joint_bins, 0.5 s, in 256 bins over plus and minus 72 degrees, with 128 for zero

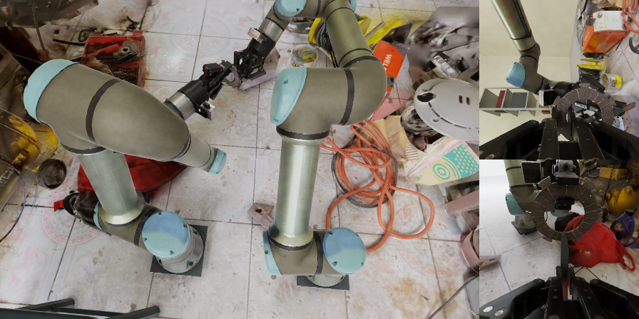R joints 95 -53 62 -53 -57 28, 524 91 270, -65 50 -58, 60 80 1, 11. L joints 71 -77 145 -249 -108 -90, 482 120 374, 80 -60 0, 0 0 -100, 17. Camera -162 43 1042, 45 2 -89, 8 -100 2

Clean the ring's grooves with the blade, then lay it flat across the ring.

127 127 130 128 128 128 0 128 128 128 128 128 128 1
